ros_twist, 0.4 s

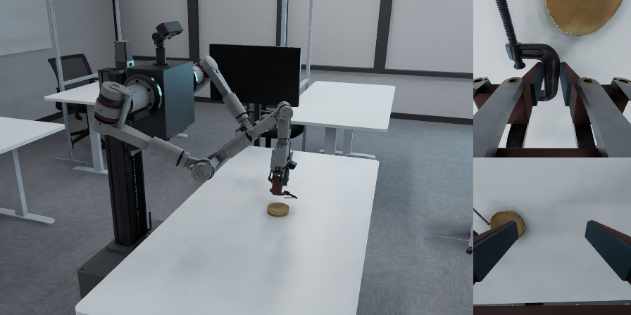R 565 -139 161, 1 -1 -100, 0 -100 1, 78. L 490 76 55, -12 3 -99, -70 -71 6, 21. Camera 954 -1671 865, -33 88 -34, 94 35 0

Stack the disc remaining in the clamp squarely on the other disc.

right_twist: {linear: {x: 0.000, y: 0.000, z: 0.000}, angular: {x: 0.00, y: 0.00, z: 0.00}}
right_gripper: {position: 0.078}
left_twist: {linear: {x: 0.030, y: 0.020, z: -0.011}, angular: {x: 0.17, y: 0.13, z: 0.32}}
left_gripper: {position: 0.000}
